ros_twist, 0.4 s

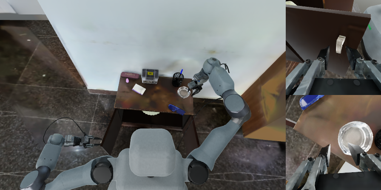R 562 -314 62, -11 23 -97, 85 52 3, 42. L 226 348 -77, 11 -89 -44, -99 -11 -2, 36. Camera -95 28 1207, 49 1 -87, 1 -100 -1

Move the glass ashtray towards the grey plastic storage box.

right_twist: {linear: {x: 0.015, y: 0.008, z: 0.005}, angular: {x: -0.04, y: -0.02, z: 0.04}}
right_gripper: {position: 0.042}
left_twist: {linear: {x: 0.000, y: 0.000, z: 0.000}, angular: {x: 0.00, y: 0.00, z: 0.00}}
left_gripper: {position: 0.036}
